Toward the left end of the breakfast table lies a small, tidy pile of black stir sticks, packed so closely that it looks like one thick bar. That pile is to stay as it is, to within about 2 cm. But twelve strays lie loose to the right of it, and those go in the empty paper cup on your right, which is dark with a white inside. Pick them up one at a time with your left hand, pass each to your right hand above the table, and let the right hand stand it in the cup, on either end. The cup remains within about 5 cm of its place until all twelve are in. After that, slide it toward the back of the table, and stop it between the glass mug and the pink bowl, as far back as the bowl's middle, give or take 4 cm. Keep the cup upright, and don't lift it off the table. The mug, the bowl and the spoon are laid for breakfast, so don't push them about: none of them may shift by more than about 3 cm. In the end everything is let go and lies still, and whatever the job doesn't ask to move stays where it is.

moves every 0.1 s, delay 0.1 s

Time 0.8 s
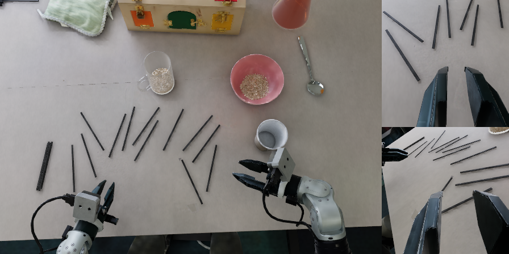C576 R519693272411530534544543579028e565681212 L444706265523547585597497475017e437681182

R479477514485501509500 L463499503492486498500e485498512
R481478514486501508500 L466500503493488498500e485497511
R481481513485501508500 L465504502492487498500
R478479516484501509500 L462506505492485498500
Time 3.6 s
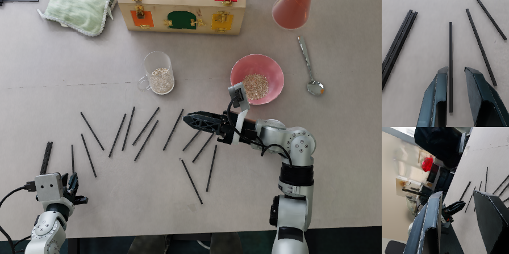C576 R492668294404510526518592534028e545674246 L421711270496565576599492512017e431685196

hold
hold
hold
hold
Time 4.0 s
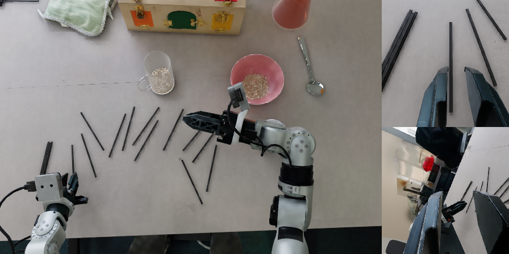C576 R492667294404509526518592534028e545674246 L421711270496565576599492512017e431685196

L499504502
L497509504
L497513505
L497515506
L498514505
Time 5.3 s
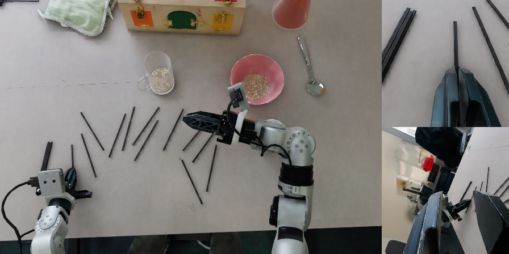C576 R492667294404509526518592534028e545674246 L420716274496562578599492511003e431686197

L502507495496500499500
L506499496499504496498
L511490497501508494498
L519480500503511493498
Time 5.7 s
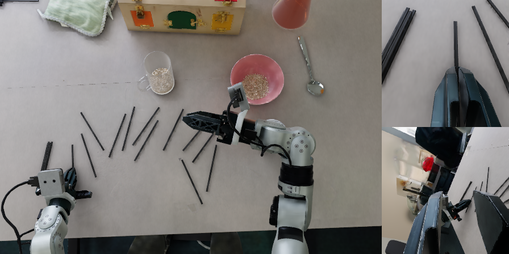C576 R492667294404509526518592534028e545674246 L420716274498563577599492510003e431685197

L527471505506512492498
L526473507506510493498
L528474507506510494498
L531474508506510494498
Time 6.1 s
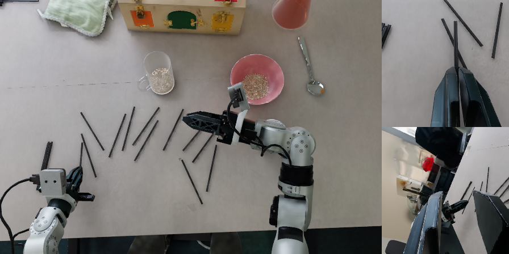C576 R492667294404509526518592534028e545674246 L427709274512560579599484497003e429684197

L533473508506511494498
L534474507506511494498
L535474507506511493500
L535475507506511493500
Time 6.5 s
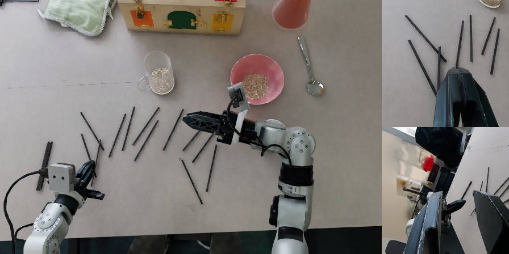C576 R492667294404509526518592534028e545674246 L438700277526553581596478484000e428684200

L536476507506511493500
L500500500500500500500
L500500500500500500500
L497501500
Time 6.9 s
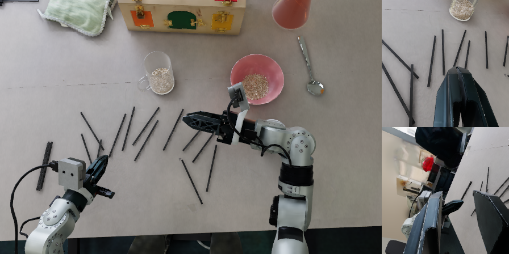C576 R492667294404509526518592534028e545674246 L445695278535548581593474475000e429685204

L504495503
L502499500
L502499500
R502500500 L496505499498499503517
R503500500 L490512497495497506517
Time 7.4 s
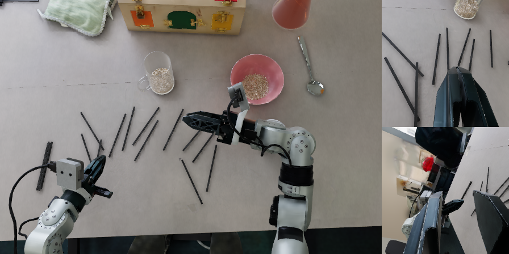C576 R492667294404509526518592535028e545674246 L445695279534548581594475476002e428685204

R505500500 L484521496493496508513
R506500500 L482524496493496508500
R506501501 L484522497495496507500
R505501501 L487517498496497506500
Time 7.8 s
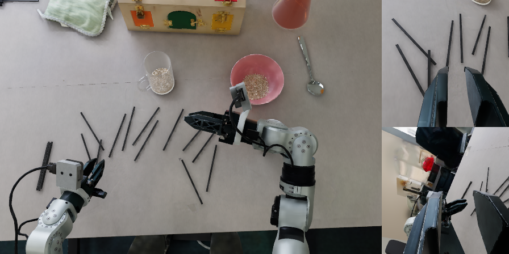C576 R493667294404509526518592535028e546674246 L440701277527556578596481481016e428684202

R504502501 L491511499498498504500
R504502501 L493510500497498504500
R504502501 L495510501497498504500
R504502501 L495510501497498504500
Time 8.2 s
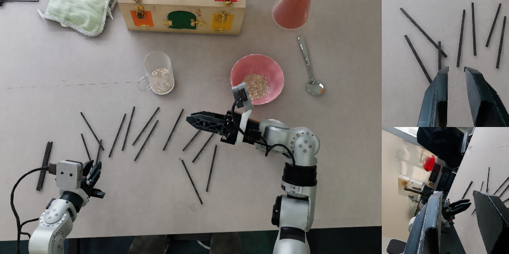C576 R494667294404508525517592535028e546674246 L438705277522560577597485483016e427684202

R504502501 L495510501497498504500
R504503501 L495509502498498504500
R504503502 L495508503498498504500
R503503502 L496506502498498504500
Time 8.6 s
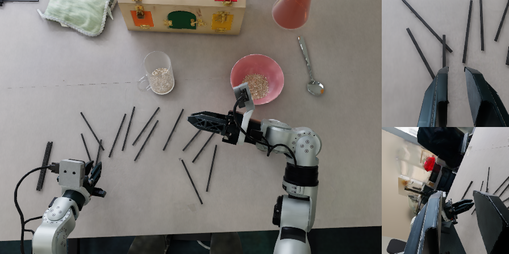C576 R494666294404508525517592535028e547674246 L437709277519563575598489485016e427684202

R503503502 L497503501
R502502501 L498502500
R502502501
hold
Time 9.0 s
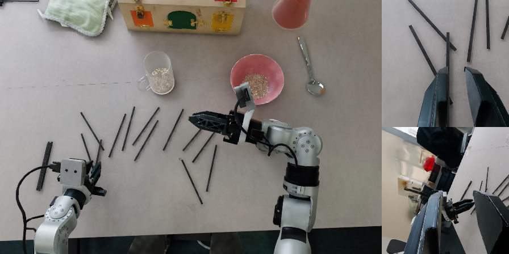C576 R495667294404508525517592535028e547673246 L436710277516565574599491486016e428684203

hold
hold
hold
hold
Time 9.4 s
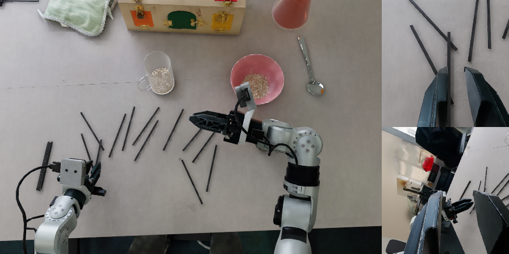C576 R495667294404509526518592534028e547673246 L436710277516565574599492487016e428684203

L500505503
L500510505
L500515506
L501517506
L501516505
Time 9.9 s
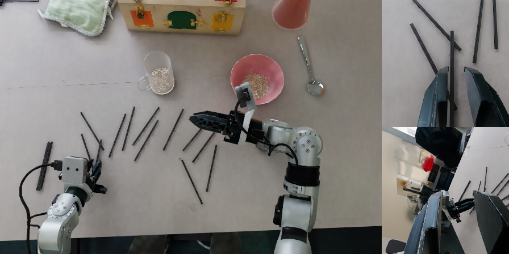C576 R495667294404509526518592534028e547673246 L436713279514565575599492487016e428685204

L501515504
L501510502
L501508500
L501508497498499499483
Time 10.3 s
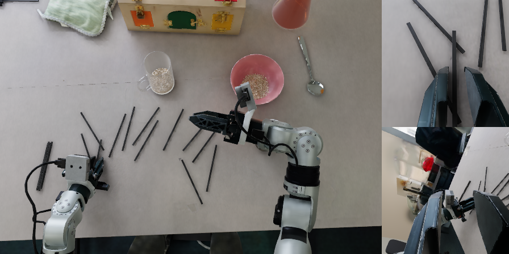C576 R495667294404509526518592534028e547673246 L436716281514563576599493487016e429686204

L501508496497499499483
L502508495497500499494
L501508495496500499500
L501508495496500499500
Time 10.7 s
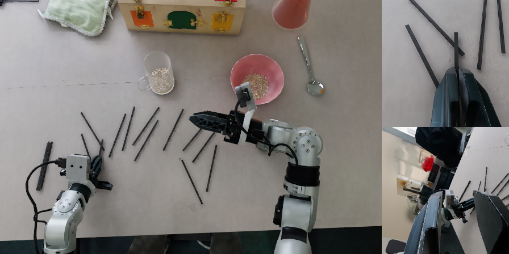C576 R495667294404509526518592534028e547673246 L436716282515562577599493487003e429686204

L500508494496500499500
L504498495498503497498
L508489495500506494498
L516478497503508492498
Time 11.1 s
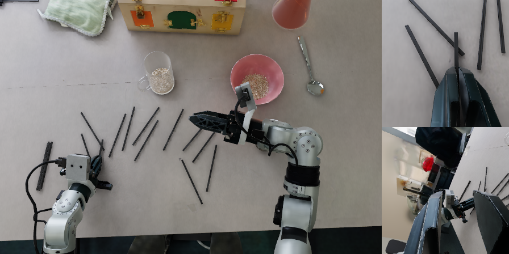C576 R495667294404509526518592534028e547673246 L436716281516563576599492486003e429686204

L525468502506509490498
L525470503506508491498
L527470504505509492498
L529470504505509492498
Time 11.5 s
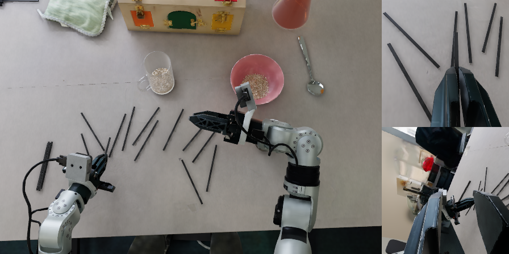C576 R495667294404509526518592534028e547673246 L443708282529557577596484476003e428685205

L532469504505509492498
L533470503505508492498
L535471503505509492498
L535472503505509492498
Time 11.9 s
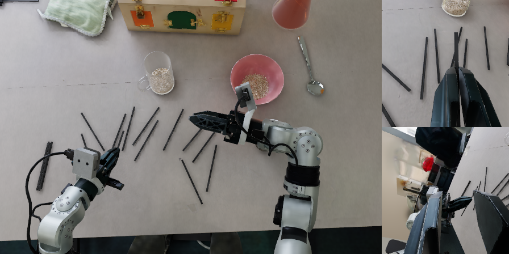C576 R495667294404509526518592534028e547673246 L453697284540549578591478466001e429686210

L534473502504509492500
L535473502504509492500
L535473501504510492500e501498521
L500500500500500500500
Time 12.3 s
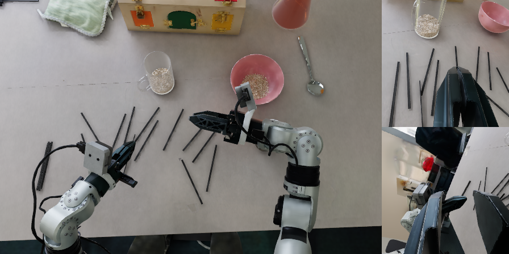C576 R495667294404509526518592534028e547673246 L464687286551539576586473457000e432688218

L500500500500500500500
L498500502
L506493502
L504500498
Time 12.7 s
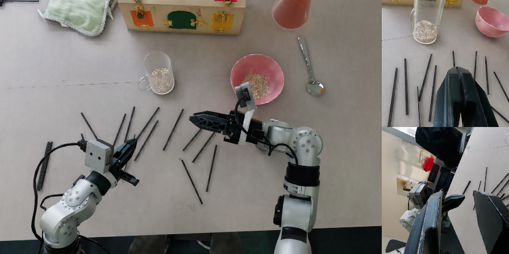C576 R495667294404509526518592534028e547673246 L464685286550538577586474457000e431687219

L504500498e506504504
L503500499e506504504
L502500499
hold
